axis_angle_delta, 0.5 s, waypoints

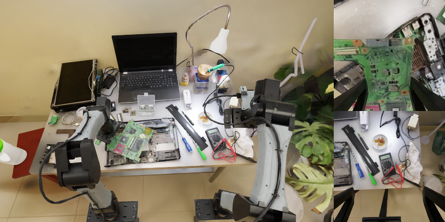R 266 -277 312, 46 -1 -89, -1 -100 0, 98. L 325 261 79, 8 4 -100, 91 -42 6, 60. Camera -84 4 904, 56 -2 -83, -3 -100 0

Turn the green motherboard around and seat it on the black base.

right position: 0.0 0.0 0.0
left position: 0.6 -6.4 0.7; rotation: 0.02 0.04 -1.00 39.6; gripper: 4.0
